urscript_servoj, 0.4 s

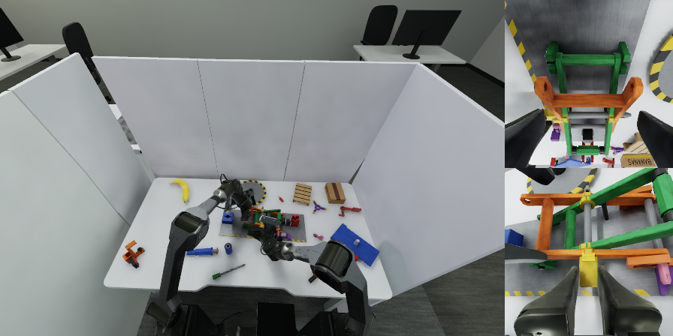R joints 55 118 -58 90 -27 -37, 340 0 55, 67 17 -72, -3 -97 -26, 19. L joints -22 127 -102 -25 61 -98, 416 48 85, -1 -41 -91, 100 -3 1, 99. Camera -95 19 944, 68 4 -73, 5 -100 0
servoj([0.9680, 2.0572, -1.0171, 1.5691, -0.4681, -0.6500]) # right
rq_move(206) # right
servoj([-0.3817, 2.2100, -1.7723, -0.4429, 1.0585, -1.7151]) # left
rq_move(2) # left

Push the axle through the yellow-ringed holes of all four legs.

servoj([0.9646, 2.0615, -1.0213, 1.5583, -0.4690, -0.6496]) # right
rq_move(239) # right
servoj([-0.3599, 2.1868, -1.7967, -0.4336, 1.1250, -1.7230]) # left
rq_move(0) # left
